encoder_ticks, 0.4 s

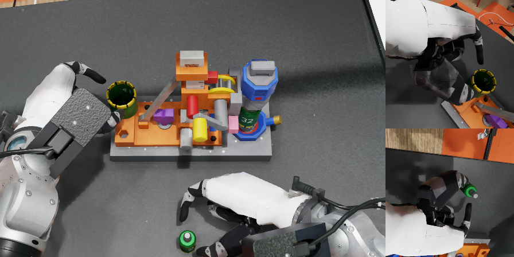R joints -19 -33 38 4 -17 1 20, 248 15 46, -25 66 -71, 94 35 0, 41, tips 11 75 185, 0 132 184, -11 82 116, -28 85 117, -46 87 119. L joints -43 33 -26 22 -1 32 -9, 438 103 96, 27 -65 -71, -92 -39 0, 48, tips 6 -70 186, -4 -136 182, -16 -83 118, -33 -83 117, -51 -87 118. Camera 94 36 769, 39 -5 -92, -14 -99 0
1831,1669,2481,2094,1856,2057,2271,41,11,75,185,0,132,184,-11,82,116,-28,85,117,-46,87,119,1557,2421,1750,2297,2035,2408,1946,48,6,-70,186,-4,-136,182,-16,-83,118,-33,-83,117,-51,-87,118

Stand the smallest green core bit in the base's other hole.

1829,1692,2501,2127,1838,2042,2251,39,11,75,185,0,132,184,-11,82,116,-28,85,117,-46,87,119,1557,2421,1750,2297,2035,2408,1946,55,6,-70,186,-4,-136,182,-16,-83,118,-33,-83,117,-51,-87,118
